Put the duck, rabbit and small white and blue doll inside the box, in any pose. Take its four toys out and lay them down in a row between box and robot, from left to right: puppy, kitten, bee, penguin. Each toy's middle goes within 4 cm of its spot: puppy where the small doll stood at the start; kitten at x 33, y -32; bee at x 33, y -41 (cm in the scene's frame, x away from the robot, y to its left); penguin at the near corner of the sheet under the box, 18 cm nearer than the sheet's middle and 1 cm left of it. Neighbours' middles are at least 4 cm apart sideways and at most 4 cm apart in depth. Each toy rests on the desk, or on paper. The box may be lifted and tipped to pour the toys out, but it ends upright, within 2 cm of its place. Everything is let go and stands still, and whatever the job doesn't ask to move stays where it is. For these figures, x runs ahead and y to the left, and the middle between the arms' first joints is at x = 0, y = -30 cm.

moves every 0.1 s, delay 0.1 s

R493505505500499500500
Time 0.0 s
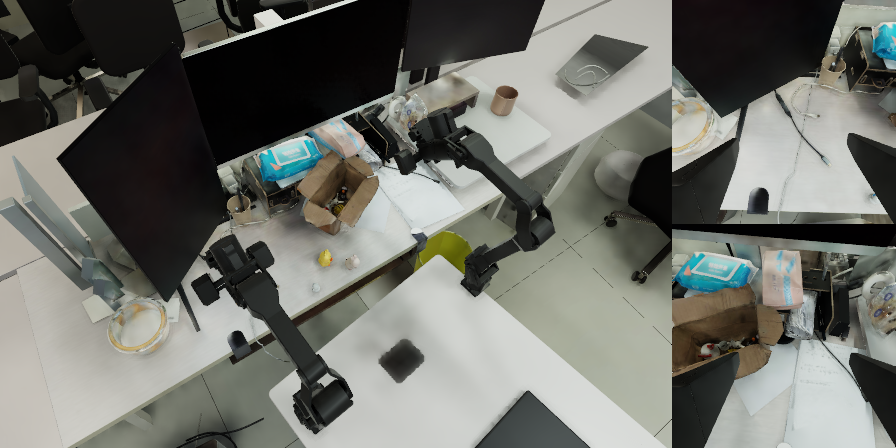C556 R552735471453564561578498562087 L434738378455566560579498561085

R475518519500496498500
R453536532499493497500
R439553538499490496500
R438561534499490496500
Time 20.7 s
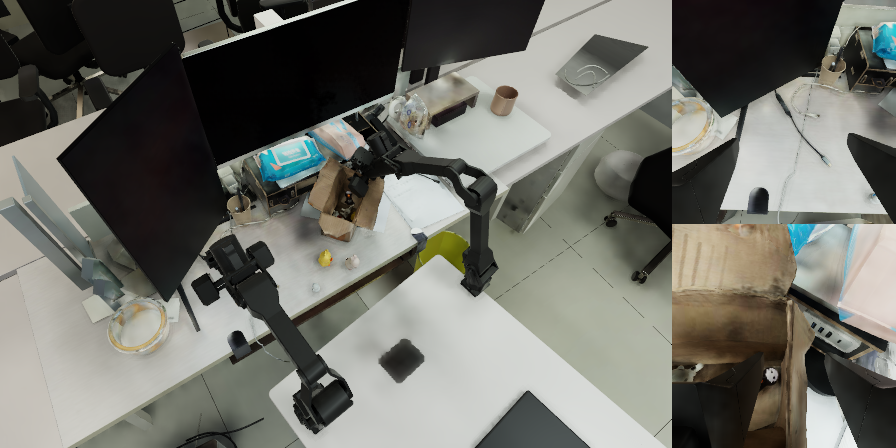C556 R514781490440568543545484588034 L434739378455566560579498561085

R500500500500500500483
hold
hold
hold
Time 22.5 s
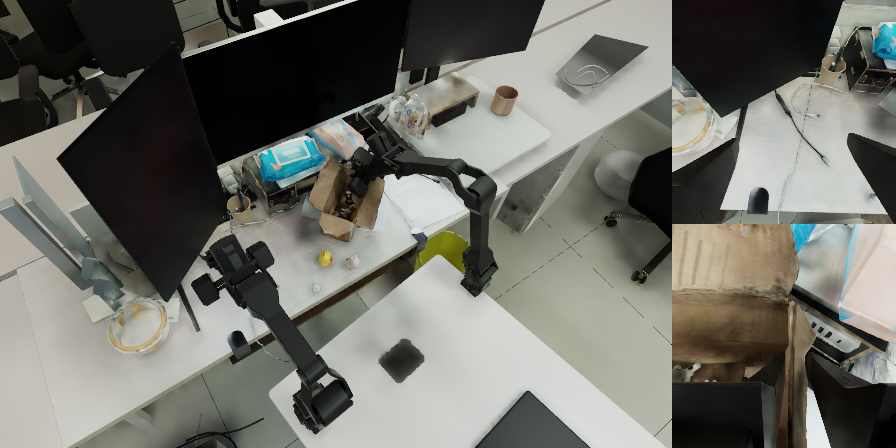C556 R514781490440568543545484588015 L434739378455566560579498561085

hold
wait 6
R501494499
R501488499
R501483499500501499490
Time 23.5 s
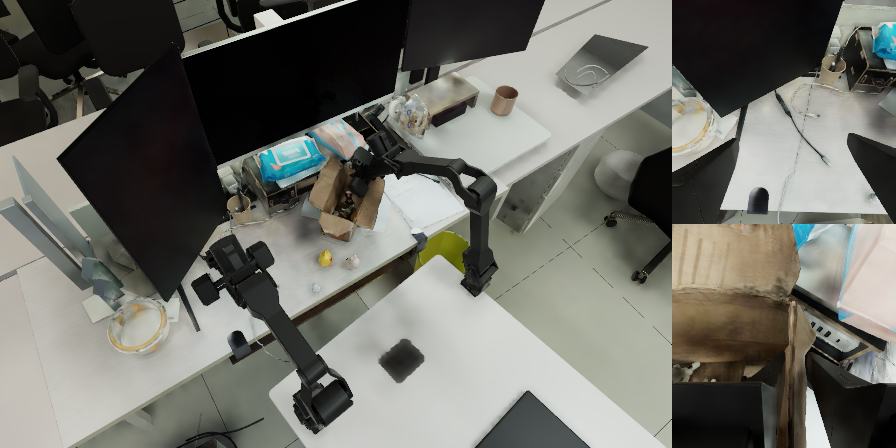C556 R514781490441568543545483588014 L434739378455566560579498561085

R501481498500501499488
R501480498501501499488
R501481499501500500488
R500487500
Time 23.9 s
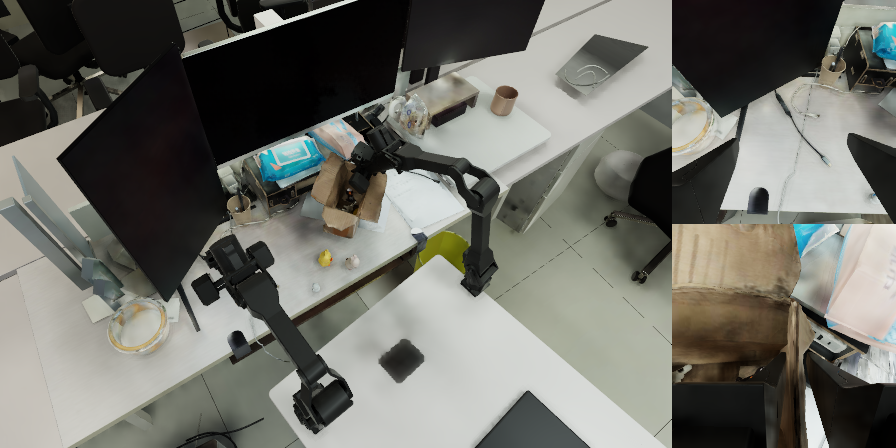C556 R515775490443570544545482587013 L434739378455566560579498561085

R499494500
R499497499
hold
R500498500
R500498500
R500498500
hold
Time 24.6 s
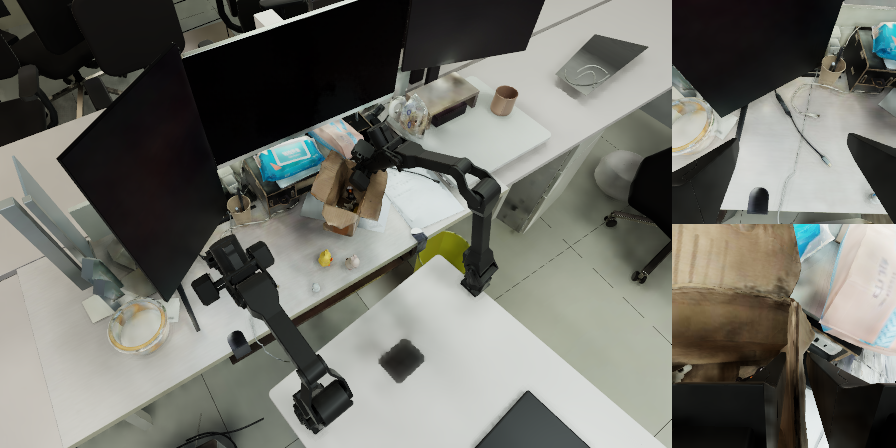C556 R515773490443569544545482587013 L434739378455566560579498561085

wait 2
R502485498500501499490
R505470495500501498490
R512457495503501493490
R517454495505502488490
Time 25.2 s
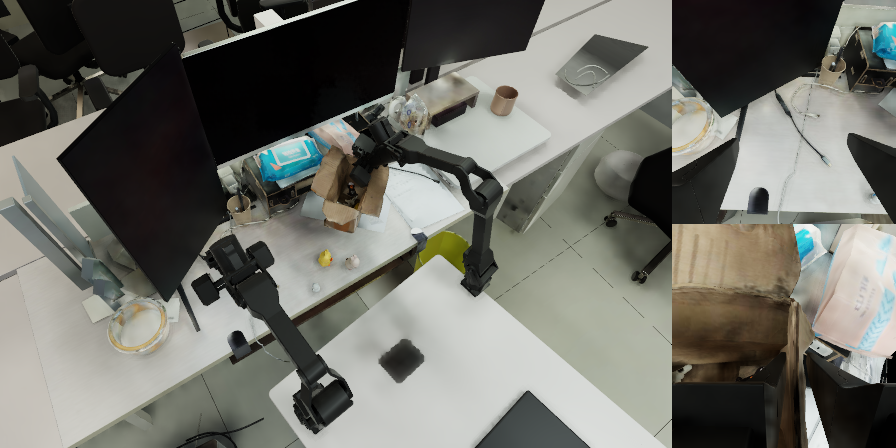C556 R516764489445570545546481587013 L434739378455566560579498561085

R519464498509499485490
R519476500511496484490
R517489502511493486490
R516493503510493488490
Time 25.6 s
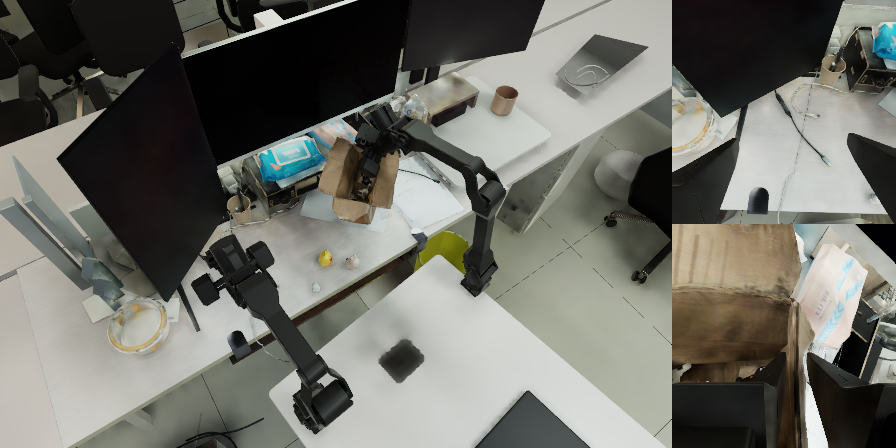C556 R523751488457574552537462585013 L434739378455566560579498561085

R513498503507494491490
R513498503508493491490
R513498504509492491490
R512499504508493492490
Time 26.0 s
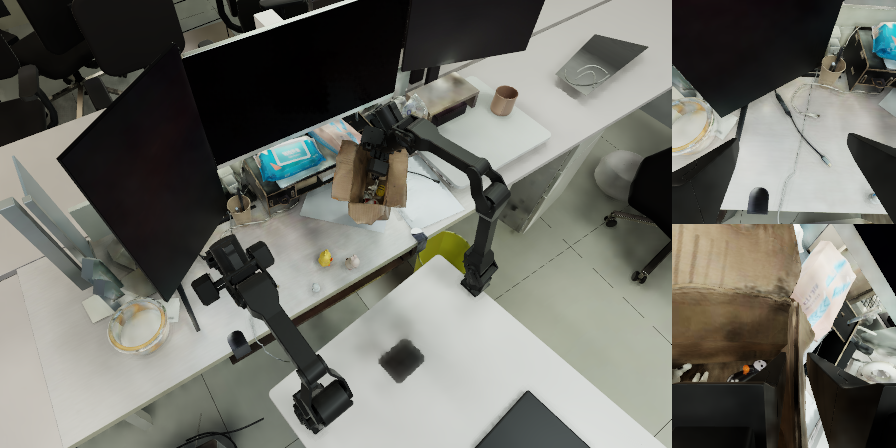C556 R528750489461573556522449583013 L434739378455566560579498561085

R512500506508494491490
R513499507509493490490
R512500506508494491490
R512500506510494492490
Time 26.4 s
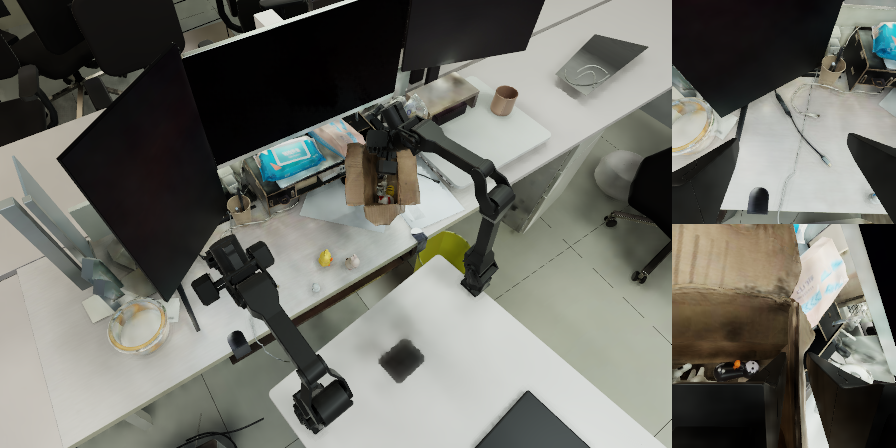C556 R533749491464571560506437578013 L434739378455566560579498561085

R511501508512494491490
R508501506510495493490
R509500507512496493490
R510501508515496493490
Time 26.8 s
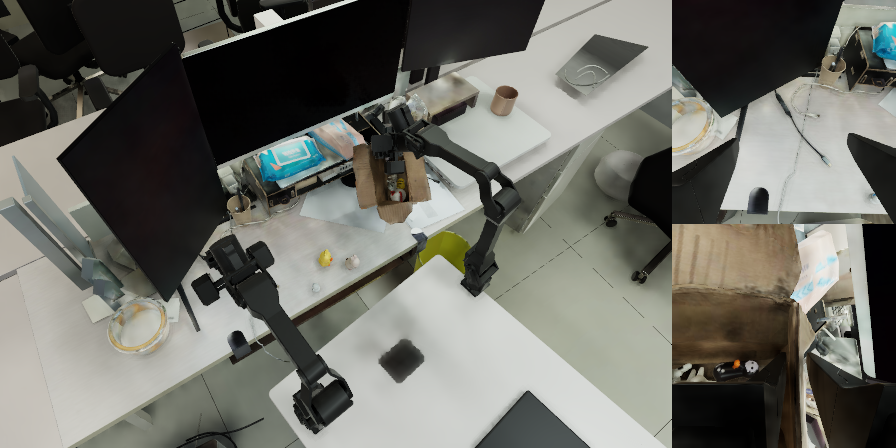C556 R537749493466565568494427568013 L434739378455566560579498561085

R512501509518497492490
R512500509519498492490
R512500508518499493490
R510500508516500494490
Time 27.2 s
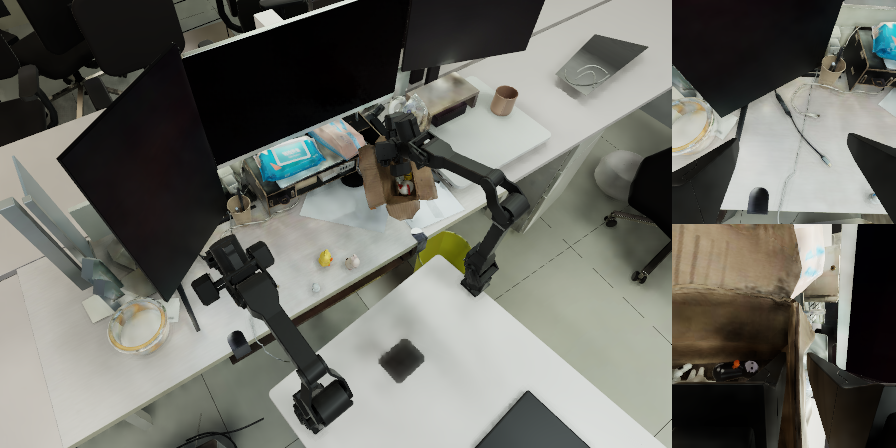C556 R541749497468551580483414548013 L434739378455566560579498561085

R509501506513501496490
R508500506511501497490
R508501505511501497490
R508500505510501497490
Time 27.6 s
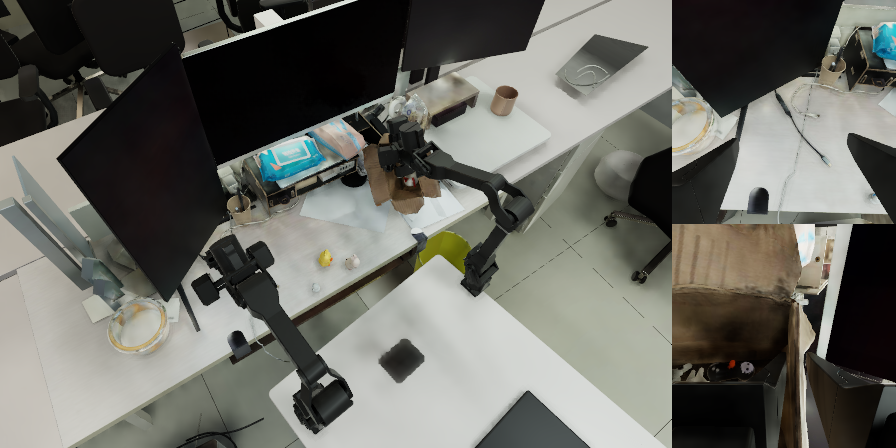C556 R544750499471538588478408532013 L434739378455566560579498561085

R507500505509501497490
R506500504508501498490
R505500503508502499490
R505501504507502499490
